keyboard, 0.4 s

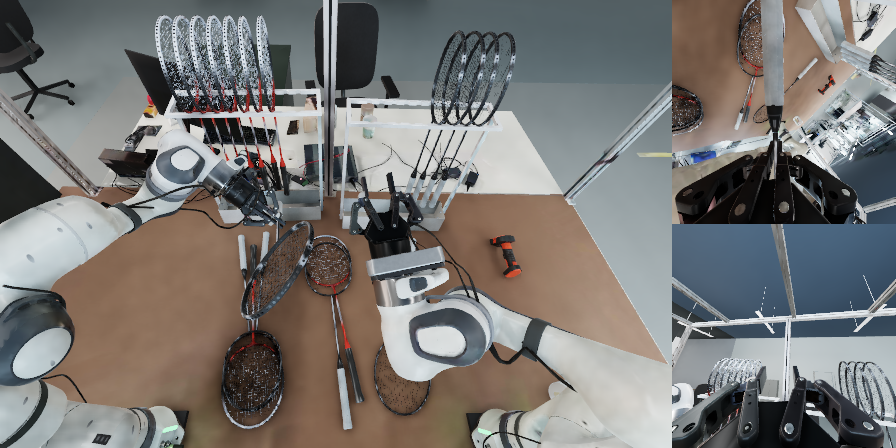R 88 400 386, -19 -50 84, 98 -7 17, 47. L -141 687 489, 75 58 -31, 64 -52 56, 8. Camera 1116, 2 81 58, 100 -3 0

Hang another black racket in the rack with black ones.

R> a13 r10 s64 i2 q5 l2 x1 L> d49 r91 w18 k7 q8 l15 x8
